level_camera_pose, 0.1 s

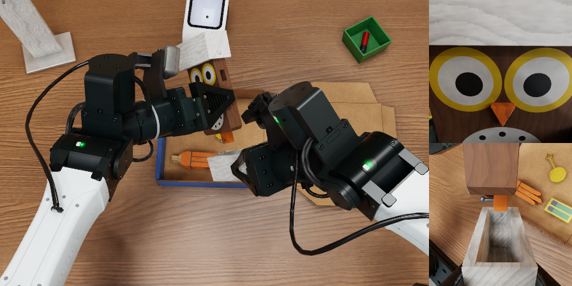R 24 685 198, -57 80 20, 78 45 44, 40. L -28 664 295, 77 46 44, 58 -79 -19, 77. Camera 905, -4 95 32, 100 4 0
R506671299443580520578545544040 L493666324577546544558421481077

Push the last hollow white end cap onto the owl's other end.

R506670301442579520578545544033 L493666324577546544558421481056
